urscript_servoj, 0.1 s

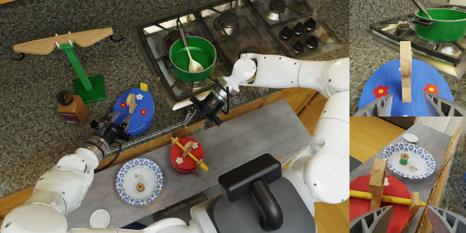R joints 17 -37 -42 -94 58 -26 54, 359 -43 62, -20 80 -56, 89 39 23, 35. L joints -58 -42 100 -113 -105 -33 -21, 496 163 111, 63 -68 -38, -73 -68 0, 34. Camera 1 194 977, 42 -20 -89, -43 -90 0
servoj([0.3011, -0.6502, -0.7263, -1.6358, 1.0036, -0.4522, 0.9481]) # right
rq_move(148) # right
servoj([-1.0182, -0.7416, 1.7489, -1.9705, -1.8364, -0.5684, -0.3645]) # left
rq_move(151) # left

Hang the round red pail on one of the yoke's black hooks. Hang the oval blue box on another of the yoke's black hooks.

servoj([0.1400, -0.6708, -0.7460, -1.5110, 1.1966, -0.5421, 1.0976]) # right
rq_move(144) # right
